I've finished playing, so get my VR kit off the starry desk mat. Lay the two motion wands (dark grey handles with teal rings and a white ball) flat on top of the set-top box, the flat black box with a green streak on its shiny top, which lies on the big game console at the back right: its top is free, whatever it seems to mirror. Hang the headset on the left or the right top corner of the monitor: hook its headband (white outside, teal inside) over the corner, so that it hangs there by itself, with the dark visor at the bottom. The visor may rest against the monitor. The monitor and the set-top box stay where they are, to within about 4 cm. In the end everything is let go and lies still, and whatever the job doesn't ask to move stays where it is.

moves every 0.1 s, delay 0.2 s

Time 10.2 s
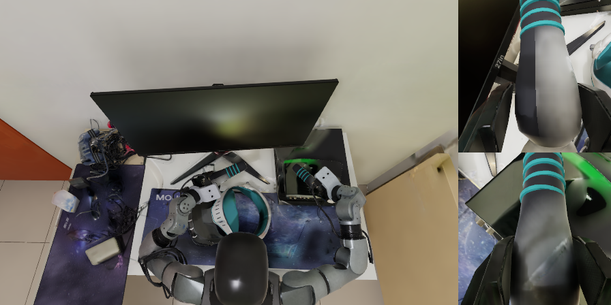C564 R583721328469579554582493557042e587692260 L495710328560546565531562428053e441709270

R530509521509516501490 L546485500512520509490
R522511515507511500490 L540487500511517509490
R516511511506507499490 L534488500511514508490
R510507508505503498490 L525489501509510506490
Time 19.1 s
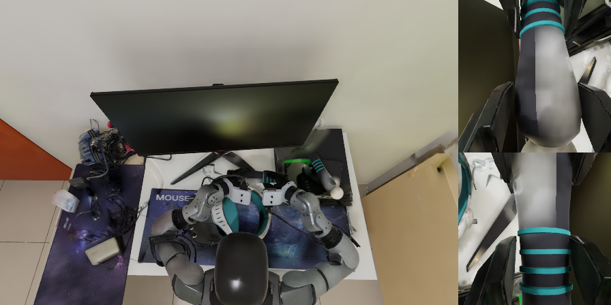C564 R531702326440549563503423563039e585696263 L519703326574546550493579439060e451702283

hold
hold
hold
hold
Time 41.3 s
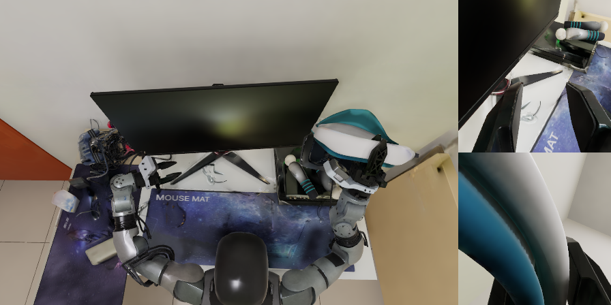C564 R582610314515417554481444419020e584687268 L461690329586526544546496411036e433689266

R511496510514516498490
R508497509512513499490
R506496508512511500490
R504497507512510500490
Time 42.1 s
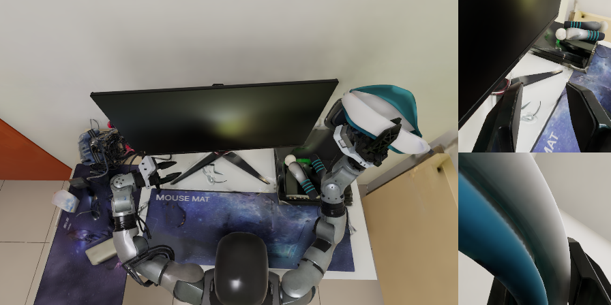C564 R590608322530407522456466417021e572683280 L461690329586526544546496411036e433689266

R494496504509504500490
R493496503508503500490
R492496503508502501490
R489496502508500502490
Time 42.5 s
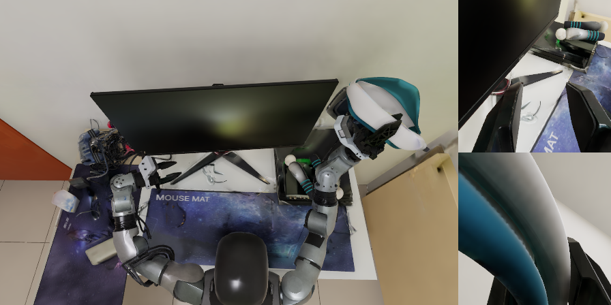C564 R590608324535407510451473417021e564677284 L461690329586526544546496411036e433689266

R488497502508499502490
R486498502509496502490
R483498502511493502490
R476502504513484499490
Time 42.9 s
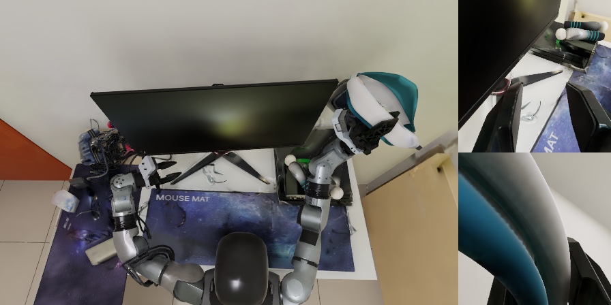C564 R589609325540409503451475416021e559673286 L461690329586526544546496411036e433689266

R472506506515477497490e490503504
R472504506516472495490
R473499505516470494490
R476497506513471495490
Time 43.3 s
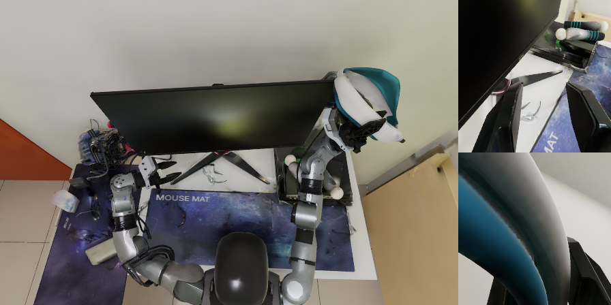C564 R584614329542409501472486405021e555672287 L461690329586526544546496411036e433689266

R478496508510472497490
R478494510507473499490
R477491511505474499490
R472489510503477499490
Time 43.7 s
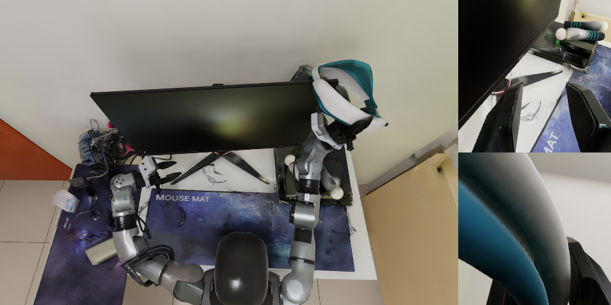C564 R580616333540409505496493400021e554674288 L461690329586526544546496411036e433689266

R468488509502481498490
R464488505502487498490
R463490502502491498490
R464493499503496497490
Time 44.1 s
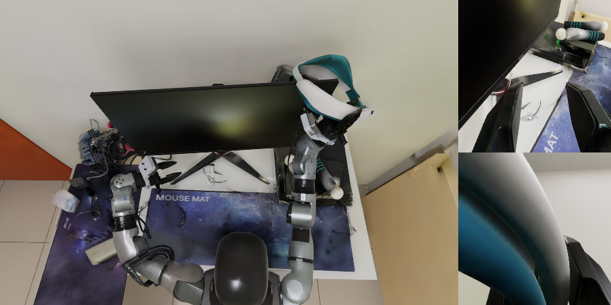C564 R574616338540409515514490401021e551675288 L461690329586526544546496411036e433689266

R467495497504498497490
R471497496504499497490
R473499497503499496490
R476499497502499496490
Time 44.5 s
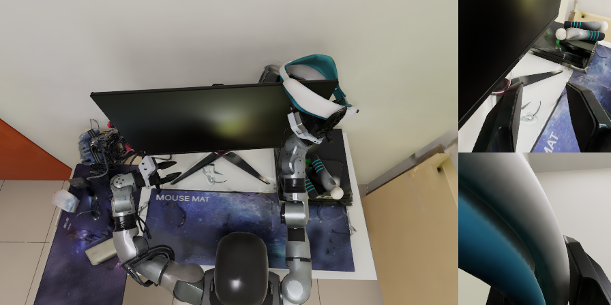C564 R567618339541410515514490401021e548675289 L461690329586526544546496411036e433689266

R478500497502498496490
R482498498501497496490
R483496499501496496490
R484495500501496496490
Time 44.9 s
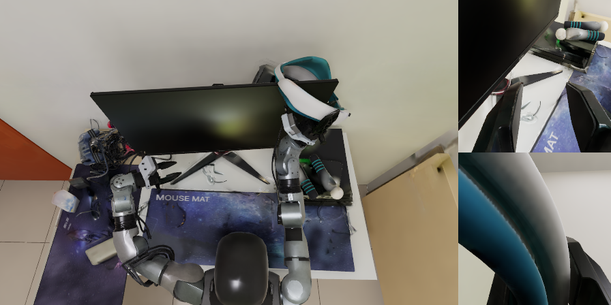C564 R564619338542410513511490401021e546677289 L461690329586526544546496411036e433689266

R484496500502496496490
R484496500502496496490
R484496500501495496490
R487495500501496497490
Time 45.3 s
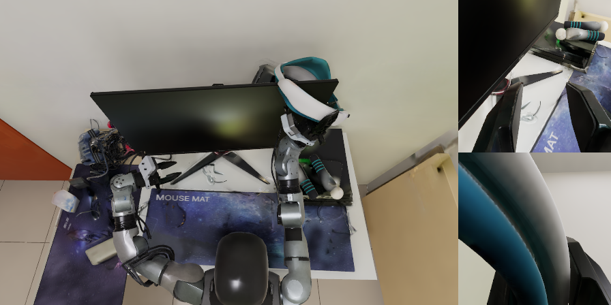C564 R563619338540409513511490401021e546677289 L461690329586526544546496411036e433689266

R491496499502497498490
R498497498
R502498496
R502498497
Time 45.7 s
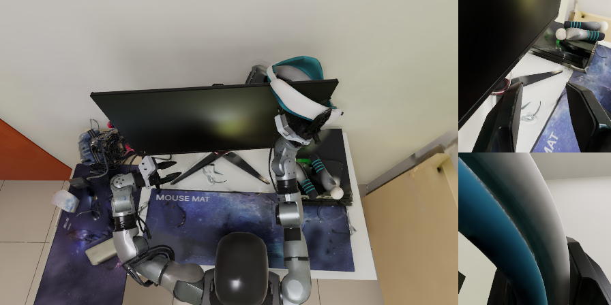C564 R560619339537408515514490402021e545677289 L461690329586526544546496411036e433689266

R502498497
R502498498
R502498498
R502498498
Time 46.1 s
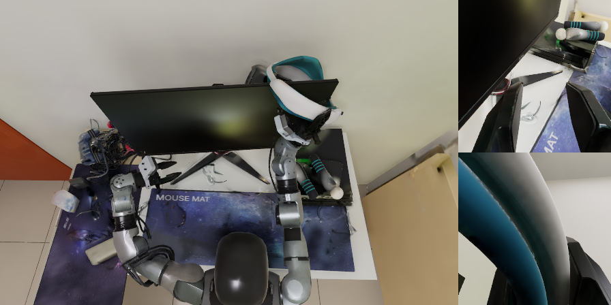C564 R560619339537408514514490402021e545677289 L461690329586526544546496411036e433689266

R502498498
R501498498
R501498498
R501498498
R500499500
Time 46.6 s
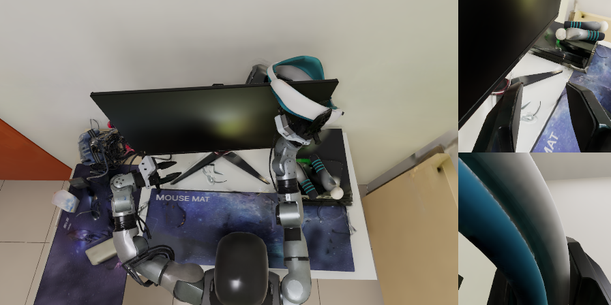C564 R560618339537408514514491401021e545677289 L461690329586526544546496411036e433689266

R501500500
hold
R500502501
R501502502
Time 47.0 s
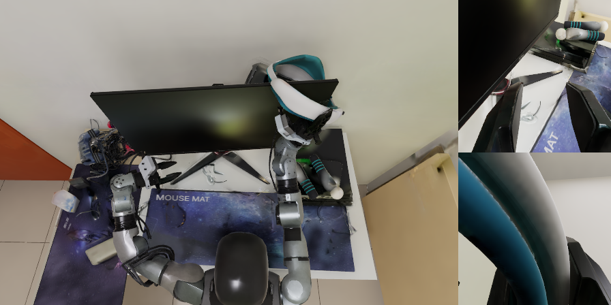C564 R560618338537408513514492401021e545677289 L461690329586526544546496411036e433689266

R501503503
hold
hold
hold
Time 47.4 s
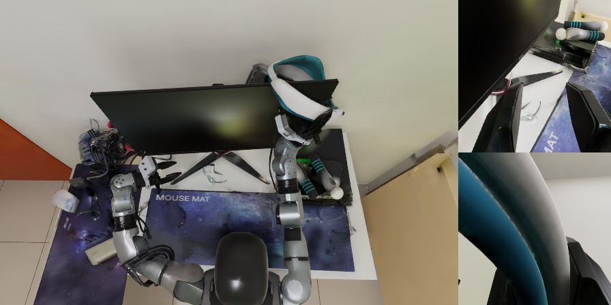C564 R560618339537408514514491401021e545677289 L461690329586526544546496411036e433689266

hold
hold
hold
R500499499500500500540
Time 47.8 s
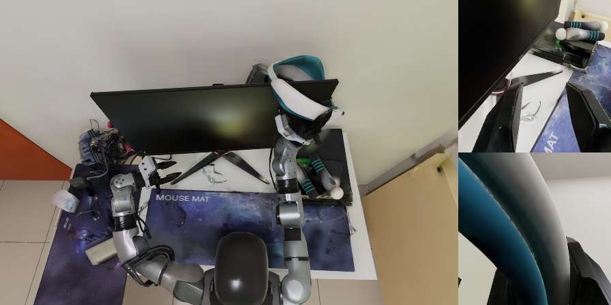C564 R560618339537408514514491401021e545677289 L461690329586526544546496411036e433689266

R500499499500500500540
R501501502498500500540
R501504505497501500534
R500505506496500500520
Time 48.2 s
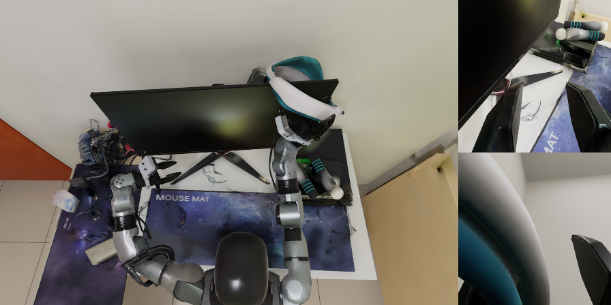C564 R560617337538408511514495401062e545677289 L461690329586526544546496411036e433689266

R500506507496500500509
R499505504
R499504503
R499503503
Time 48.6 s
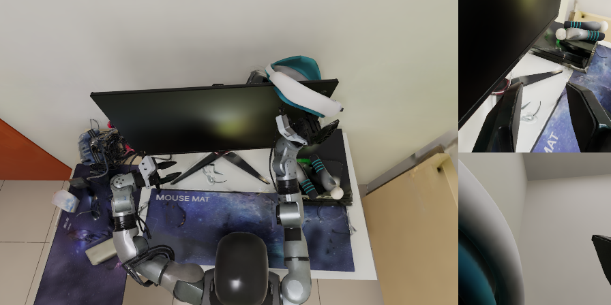C564 R560617338538408513515493401082e545677289 L461690329586526544546496411036e433689266

R500502501
R500501501
hold
hold
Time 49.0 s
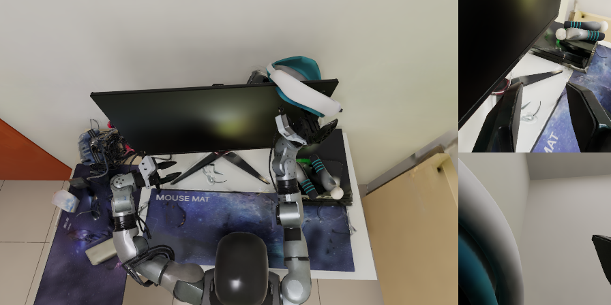C564 R560619339538409514514491401082e545677289 L461690329586526544546496411036e433689266

R499498498
R499498498
R499497498
R498501497
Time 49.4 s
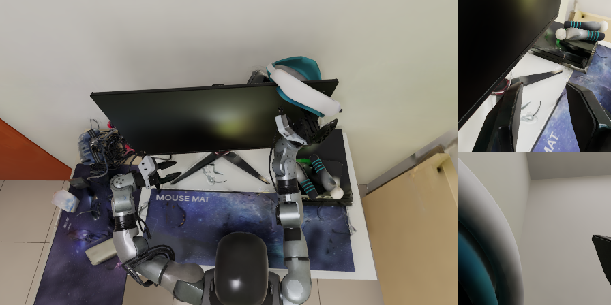C564 R560619339538409515514490402082e545678289 L461690329586526544546496411036e433689266

R497504497
R496508497
R495511499
R494515499
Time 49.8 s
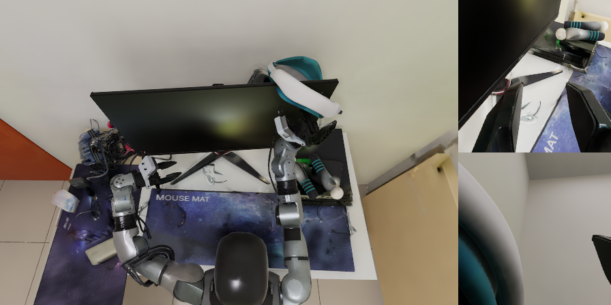C564 R559620338538408513515492401082e545680289 L461690329586526544546496411036e433689266

R493518499
R493519499
R494519499
R492526497
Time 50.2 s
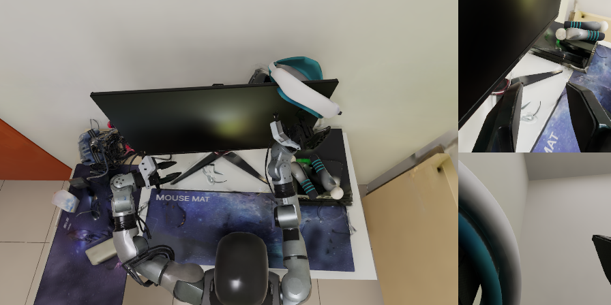C564 R557626337538408513515492401082e545687289 L461690329586526544546496411036e433689266

R489532496
R493529494
R498523491
R502519488
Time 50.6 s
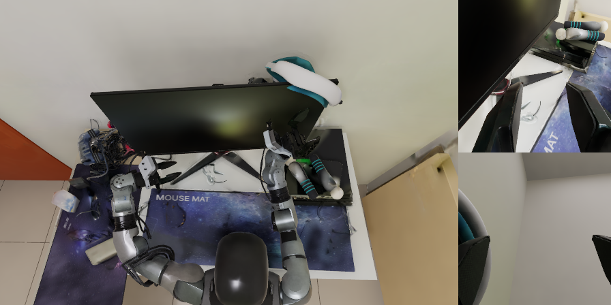C564 R553635334538408511515494401082e545695287 L461690329586526544546496411036e433689266

R503518487
R504517486
R505518485
R505518485497501501500
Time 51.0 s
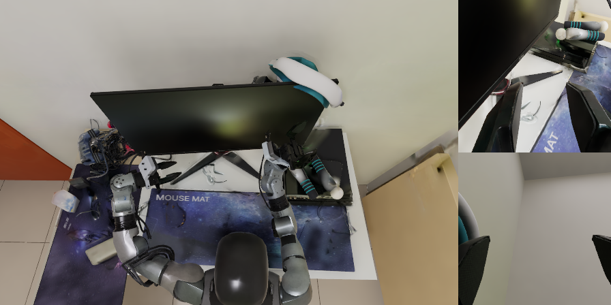C564 R554640327537408511515494401082e547704284 L461690329586526544546496411036e433689266

R505518485497501501500
R504512492497500501500
R503508499497500501500
R502506505496500501500
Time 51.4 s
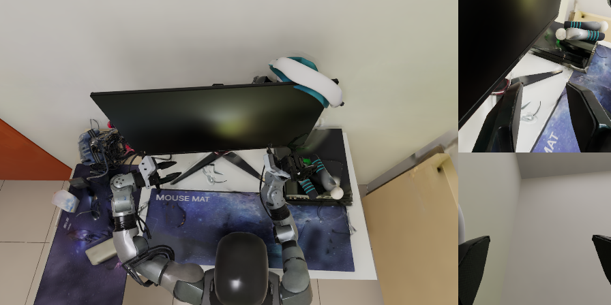C564 R555643321538408510515496401082e548709281 L461690329586526544546496411036e433689266

R503507507495501501500
R503507507495501501500
R503507507496501501500
R503505505497501500500
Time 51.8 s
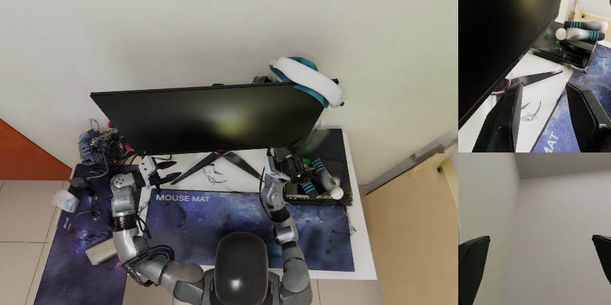C564 R555644322538408511515494401082e548710280 L461690329586526544546496411036e433689266

R503504504
R502502502
hold
hold
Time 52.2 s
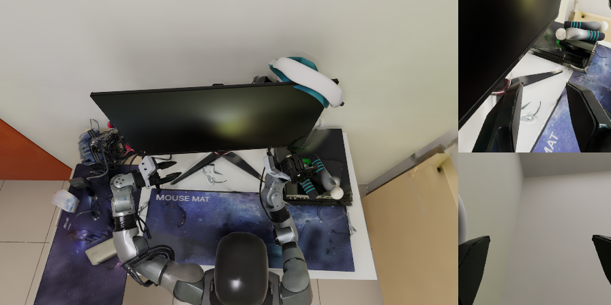C564 R555645323538408513514492401082e548711280 L461690329586526544546496411036e433689266

hold
hold
hold
hold
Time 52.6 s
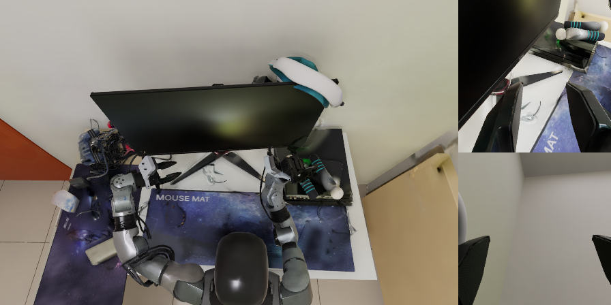C564 R555645323538408513514492401082e548711280 L461690329586526544546496411036e433689266

hold
hold
hold
hold
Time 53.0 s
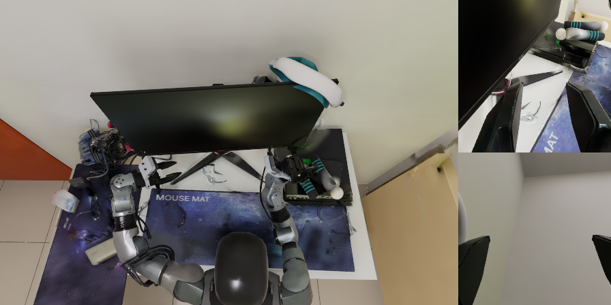C564 R555645323538408513514492401082e548711280 L461690329586526544546496411036e433689266

hold
hold
hold
hold
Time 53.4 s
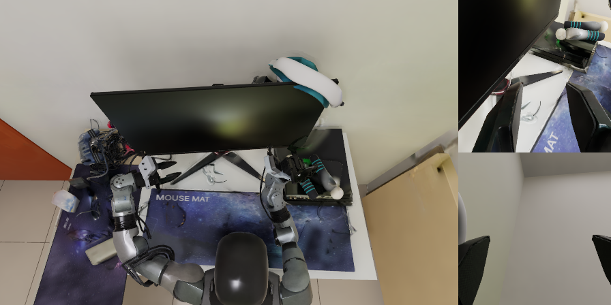C564 R555645323538408513514492401082e548711280 L461690329586526544546496411036e433689266

done
